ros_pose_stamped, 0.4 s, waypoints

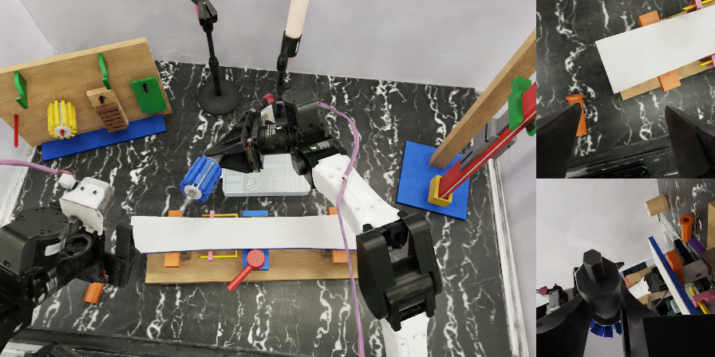R 408 86 203, -6 98 -20, -33 -20 -92, 23. L 212 224 222, 67 -21 -71, -23 -97 7, 79. Camera 57 -41 893, 41 3 -91, 10 -100 1
right_pose: {position: {x: 0.4080, y: 0.0860, z: 0.2026}, orientation: {x: -0.765, y: 0.111, z: 0.129, w: 0.621}}
right_gripper: {position: 0.0230}
left_pose: {position: {x: 0.2118, y: 0.2241, z: 0.2218}, orientation: {x: 0.920, y: -0.094, z: 0.372, w: 0.077}}
left_gripper: {position: 0.0787}

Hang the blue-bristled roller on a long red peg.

right_gripper: {position: 0.0000}
left_pose: {position: {x: 0.2459, y: 0.1546, z: 0.2315}, orientation: {x: 0.846, y: -0.070, z: 0.519, w: 0.095}}
left_gripper: {position: 0.0794}
